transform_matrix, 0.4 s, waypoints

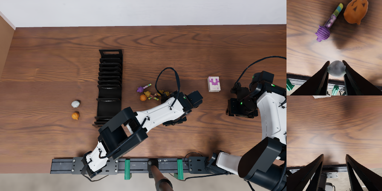R 215 -349 121, 0 0 -100, -11 -99 0, 50. L 197 -81 57, -2 2 -100, 18 -98 -2, 29. Camera 19 36 899, 34 1 -94, 0 -100 -1
right matrix: 0.994 -0.114 -0.004 0.215 -0.114 -0.994 0.004 -0.349 -0.005 -0.004 -1.000 0.121; gripper: 0.050
left matrix: 0.984 0.180 -0.017 0.197 0.180 -0.983 0.018 -0.081 -0.013 -0.021 -1.000 0.057; gripper: 0.029

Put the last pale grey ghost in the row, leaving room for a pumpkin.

right matrix: 0.994 -0.114 -0.005 0.215 -0.114 -0.994 0.004 -0.349 -0.005 -0.004 -1.000 0.121
left matrix: 0.981 0.192 0.000 0.252 0.192 -0.981 0.002 0.039 0.000 -0.002 -1.000 0.117; gripper: 0.024
